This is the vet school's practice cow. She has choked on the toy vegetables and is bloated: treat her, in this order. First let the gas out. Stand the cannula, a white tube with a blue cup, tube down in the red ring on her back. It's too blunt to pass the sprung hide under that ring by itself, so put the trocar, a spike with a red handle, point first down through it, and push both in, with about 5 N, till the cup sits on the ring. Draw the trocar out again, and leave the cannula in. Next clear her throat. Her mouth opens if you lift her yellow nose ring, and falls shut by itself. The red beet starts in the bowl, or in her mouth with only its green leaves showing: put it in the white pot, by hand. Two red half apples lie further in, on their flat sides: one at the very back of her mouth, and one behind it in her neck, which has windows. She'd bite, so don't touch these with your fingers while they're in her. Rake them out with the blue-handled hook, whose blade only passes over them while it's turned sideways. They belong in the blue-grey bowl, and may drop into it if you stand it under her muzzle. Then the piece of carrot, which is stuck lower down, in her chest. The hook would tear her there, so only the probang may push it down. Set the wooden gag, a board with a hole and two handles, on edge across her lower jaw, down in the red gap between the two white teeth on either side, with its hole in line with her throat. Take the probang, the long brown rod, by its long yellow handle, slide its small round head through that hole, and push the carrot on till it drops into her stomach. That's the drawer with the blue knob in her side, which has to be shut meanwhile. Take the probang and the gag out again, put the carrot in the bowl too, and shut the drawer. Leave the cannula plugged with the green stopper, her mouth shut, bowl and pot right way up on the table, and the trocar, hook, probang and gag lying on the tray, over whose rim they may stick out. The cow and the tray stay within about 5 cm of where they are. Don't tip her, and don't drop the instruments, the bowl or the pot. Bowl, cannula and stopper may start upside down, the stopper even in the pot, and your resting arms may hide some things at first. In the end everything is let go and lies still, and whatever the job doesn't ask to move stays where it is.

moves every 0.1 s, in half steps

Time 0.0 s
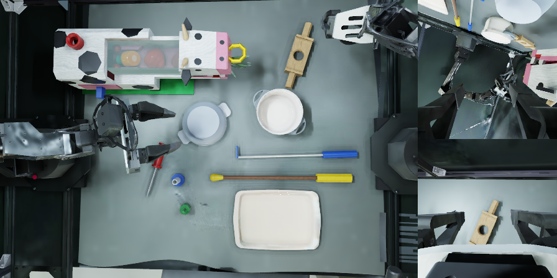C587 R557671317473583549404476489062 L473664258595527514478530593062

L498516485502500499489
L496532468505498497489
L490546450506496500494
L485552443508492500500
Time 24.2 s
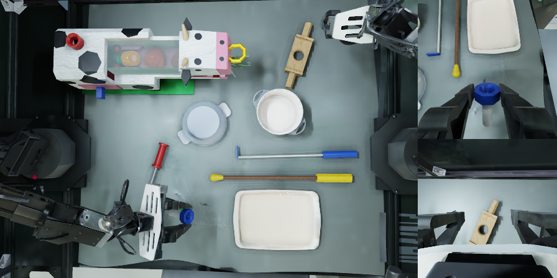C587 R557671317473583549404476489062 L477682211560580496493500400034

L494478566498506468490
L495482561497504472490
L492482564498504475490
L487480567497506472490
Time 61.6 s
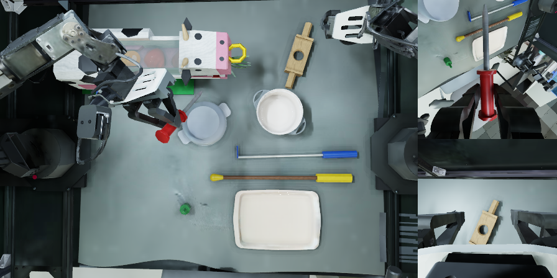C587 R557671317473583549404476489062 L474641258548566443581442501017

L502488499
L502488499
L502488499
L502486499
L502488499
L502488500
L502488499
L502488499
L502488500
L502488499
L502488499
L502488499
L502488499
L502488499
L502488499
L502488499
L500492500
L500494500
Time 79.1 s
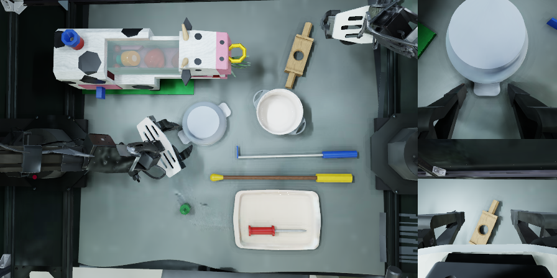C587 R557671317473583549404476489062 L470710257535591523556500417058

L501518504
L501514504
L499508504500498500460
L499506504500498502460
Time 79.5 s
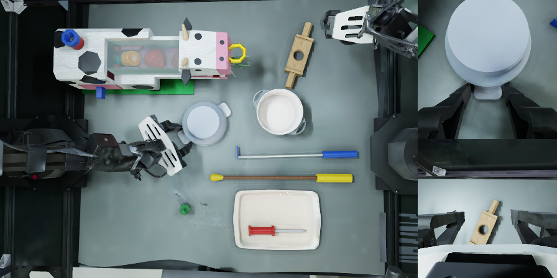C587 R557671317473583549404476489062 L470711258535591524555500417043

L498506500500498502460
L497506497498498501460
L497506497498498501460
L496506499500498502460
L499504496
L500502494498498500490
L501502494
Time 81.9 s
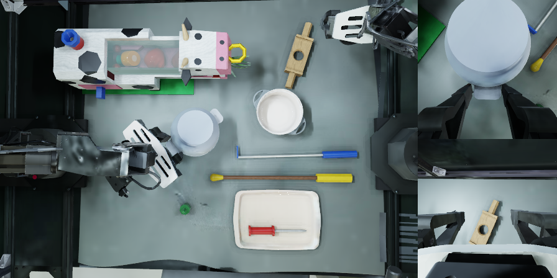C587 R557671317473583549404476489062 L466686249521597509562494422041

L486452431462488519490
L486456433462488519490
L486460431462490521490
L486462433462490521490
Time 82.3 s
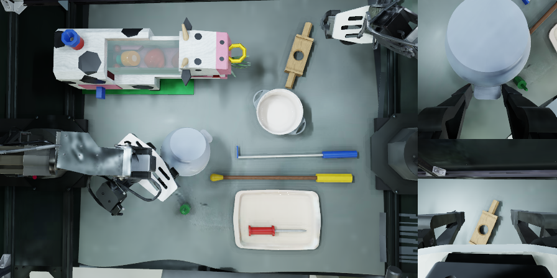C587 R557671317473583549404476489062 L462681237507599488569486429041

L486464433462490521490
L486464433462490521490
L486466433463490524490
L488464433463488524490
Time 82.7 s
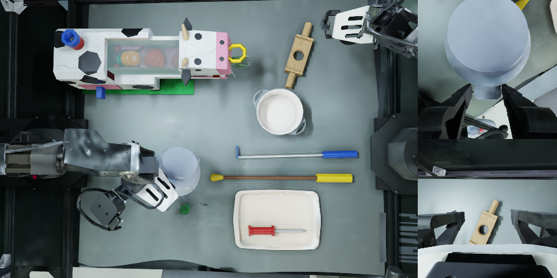C587 R557671317473583549404476489062 L457677226493594467575483436041

L490464434461488523490
L489464435462490521490
L487464435461490523490
L488464431461490523490
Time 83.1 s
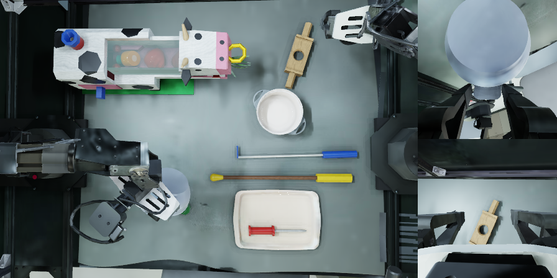C587 R557671317473583549404476489062 L454673215481583447582483445041

L486466433463490526490
L484468432463492526490
L486470433463492526490
L484470432462492528490
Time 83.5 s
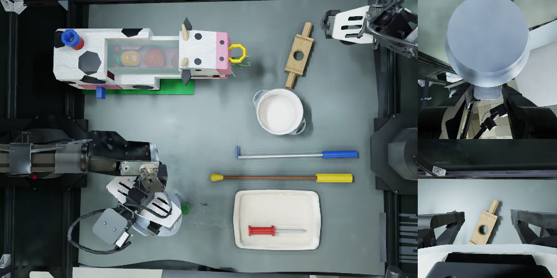C587 R557671317473583549404476489062 L451669204473566430587486453041

L482474432462494530490
L480474431462494528490
L482480432462492530490
L482482432462492530490
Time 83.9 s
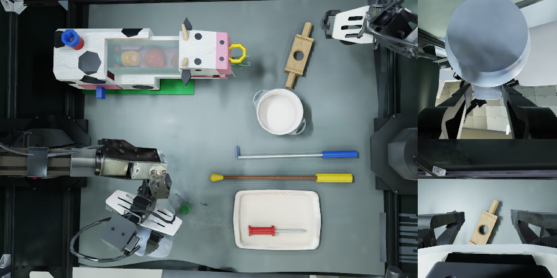C587 R557671317473583549404476489062 L448667193467545417591492460041

L482488432464494528490
L481494429464494528490
L478508431468494523490
L479522435472494520490
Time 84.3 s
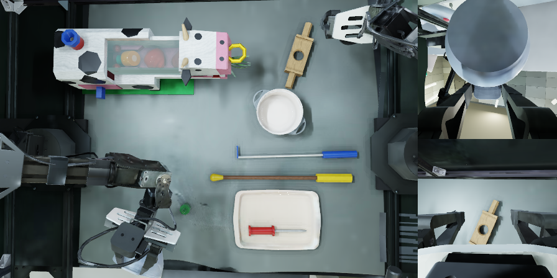C587 R557671317473583549404476489062 L445668182466523409594500465041

L484532449482496514490
L485536461490498508490
L489538470495500503490
L488536472
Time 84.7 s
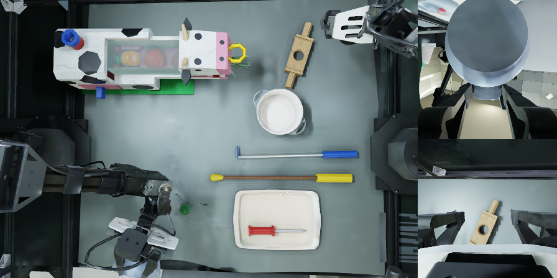C587 R557671317473583549404476489062 L443676176466517408594503466041

L496530491
L502522507
L510518525
L514520534
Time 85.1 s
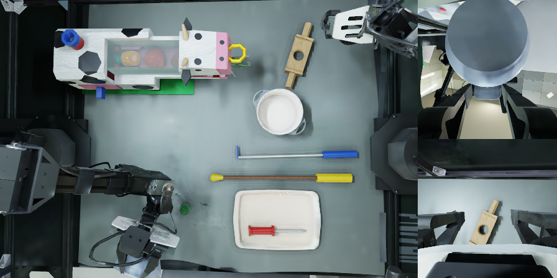C587 R557671317473583549404476489062 L443679177465514407594503465041

L517524539
L517528539
L513530538
L510530535
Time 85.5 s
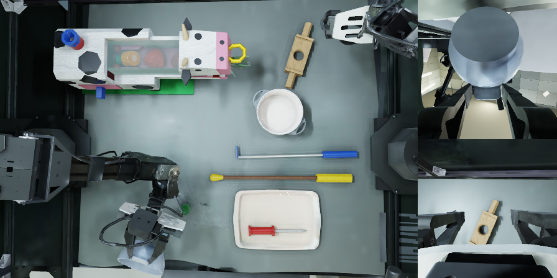C587 R557671317473583549404476489062 L447683184467514407594503467041

L508526535
L508524535
L510520533
L509522531
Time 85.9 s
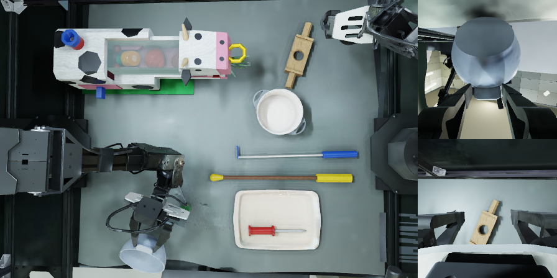C587 R557671317473583549404476489062 L448686189467514407594503467040

L507522529
L505520522503502495490
L504518517503504495490
L503516513503504497490
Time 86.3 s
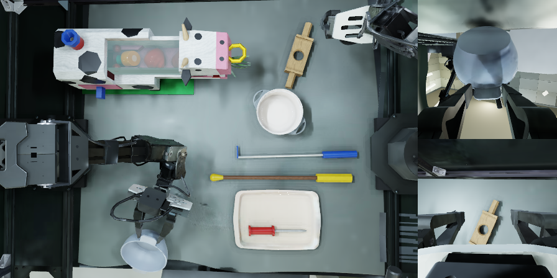C587 R557671317473583549404476489062 L450689194468514406595503468040

L503516513
L503514513
L500510508
L497506503503504497519
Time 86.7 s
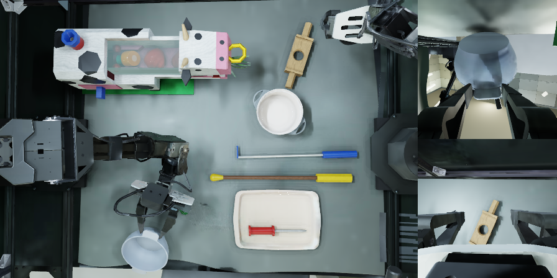C587 R557671317473583549404476489062 L451691196467515407595503467041

L494504500503504497520
L496502499503504497517
L499496498
L501494496
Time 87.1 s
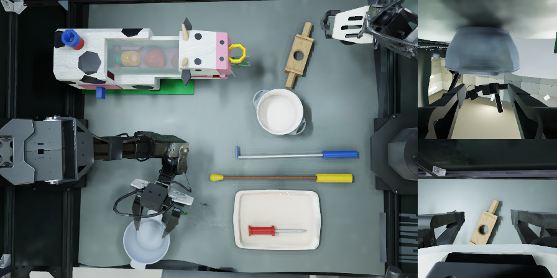C587 R557671317473583549404476489062 L450692196466517407594504466058

L501492496
L501492496
L499492496
L501492496
L501492496
L501492496
L501492496
L501492496
L501492496
L501492496
L501492496
L500492498
L502494499
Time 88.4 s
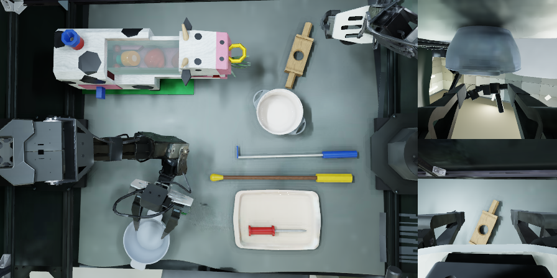C587 R557671317473583549404476489062 L450692196466517408594504466058

L502494499
L502494499
L502494499
L502494499
L502494499
L502494499
L502494499
L502494499
L502494499
R482498481495502503472 L508478516
R464494464488504505472 L513460532
R448494446484504508484 L517452539
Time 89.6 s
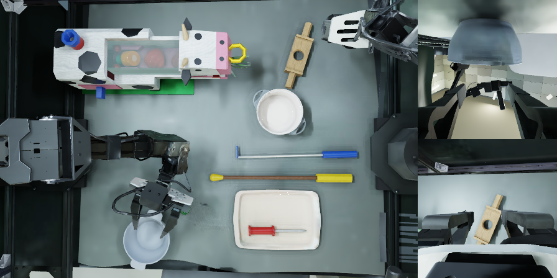C587 R554671313473585545404473492035 L450689198464516408593503464058

R445496439482504508500 L520452544
R444500435480506507500 L517454541
R447502433480506507500 L502454533
R447500433480506507500 L487452526
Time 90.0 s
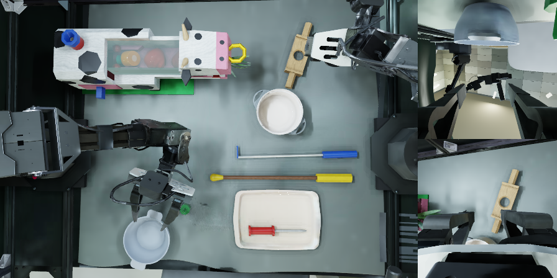C587 R544672301470589535405468499035 L451681204465516408593503465058

R447500433480506507500 L476450521
R460500453486506505500 L478464515
R462500453486506505500 L465462510
R458500446484506504500 L447458505501498502500
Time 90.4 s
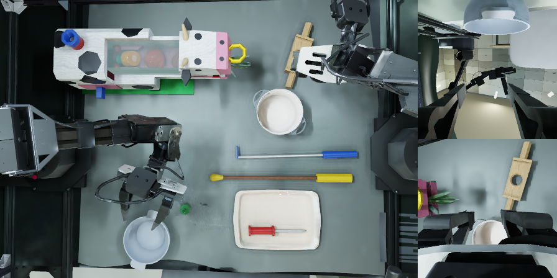C587 R537672291468591527406465506035 L446675206465517408593502464058

R448498436482506506500 L437450505
R461498451486504505500 L453464505
R461498451486504505500 L452466502
R458498446484506506500 L444462501501498504500
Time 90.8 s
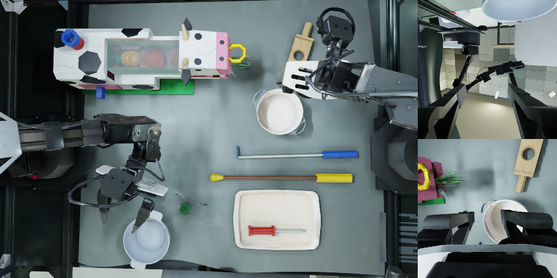C587 R530672282466592520408463513035 L437667206465518408593502464058

R449498434482506506500 L435456498
R461498449486504505500 L451468500
R461498449486504505500 L451470500
R458496444484508506500 L443466498
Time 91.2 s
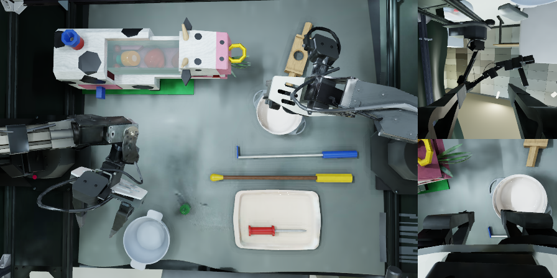C587 R523672272464593512410462520035 L428661205464518408593502464058

R451496432482508506500 L435458496
R462496447486504505500 L451470496
R463496450486504505500 L457474498497496505500
R456496444486506507500 L457474498497496505500
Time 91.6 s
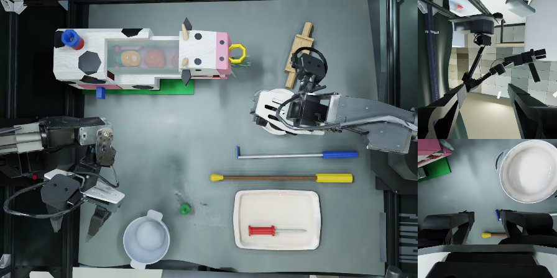C587 R516673262462592505412462527035 L418655204464518408593502464058

R449496432484506506500 L451470498497496505500
R462494447488504505500 L466478498
R462494447486504505500 L471484499
R456494444484506506500 L473486500
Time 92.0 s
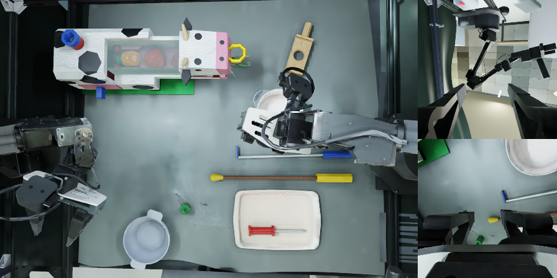C587 R510673252460592498414463534035 L411651204464517408593502464058

R449492432482508508500 L469484499
R462494447488506507500 L480488499
R464494448488506507500 L492496500
R459494442486506507500
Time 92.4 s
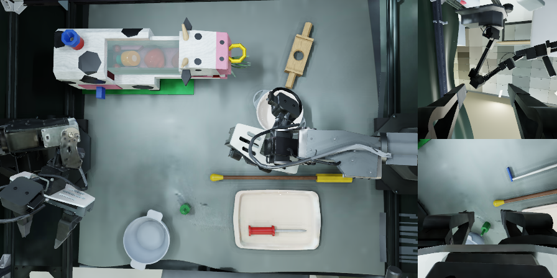C587 R503673242457590492416464541035 L407649204464517408593502464058

R451492430482506508500 L504502501
R462492447486504505500 L506502501
R462492447486506507500 L506502501
R457490442486508507500 L506502501
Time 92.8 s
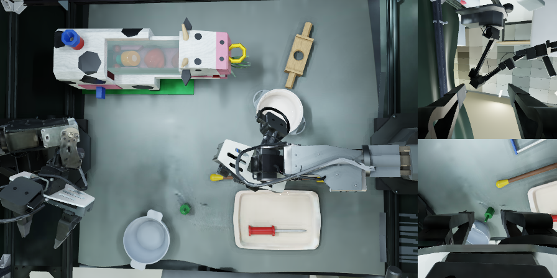C587 R496673232454588485419466548035 L407649204464517408593502464058

R452492428484508508500 L506502501
R464492446488504507500 L506502501
R464492446486504507500 L504502501
R456492444484508508500
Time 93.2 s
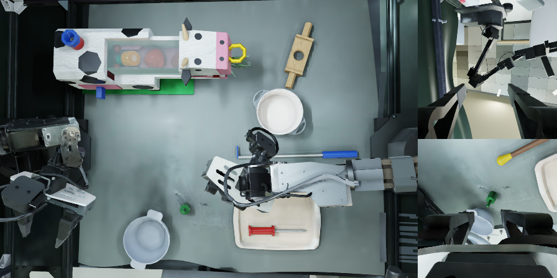C587 R490673221451585480422468554035 L407649204465516408594503465058

R451490430482508508500
R464490446486504507500
R465490444486504507500
R457488442485508509500
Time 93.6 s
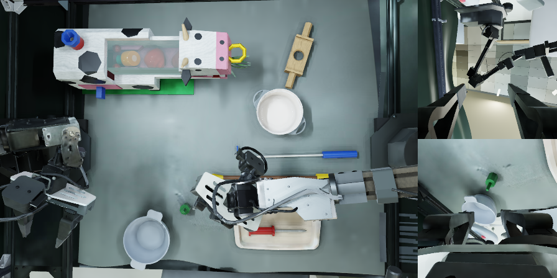C587 R483674212448581474425471560035 L407649204465516408594503465058

R450490428483508510500
R465490444485504509500
R465494444486504507500
R457492442484508508500
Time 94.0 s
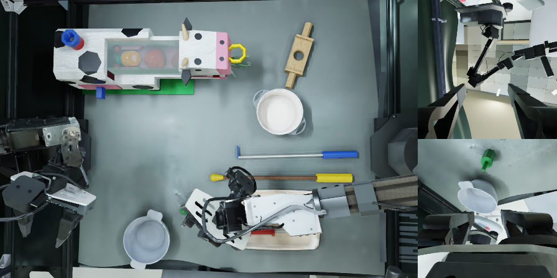C587 R476675201444577470429474565035 L407649204465516408594504465058

R451496432481508510500
R464492446485504509500
R464496446488504507500
R458502446485506509500
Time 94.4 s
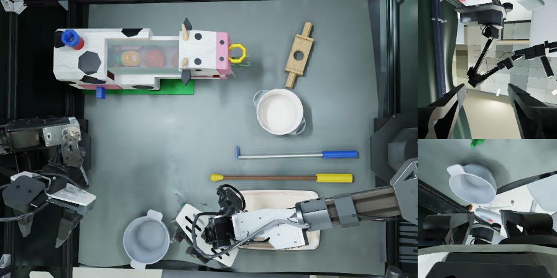C587 R470677192441573465432478570035 L407649204465516408594504465058

R452508436484508508500
R467500451488504507500
R469504457490504508500
R467510465490504508500
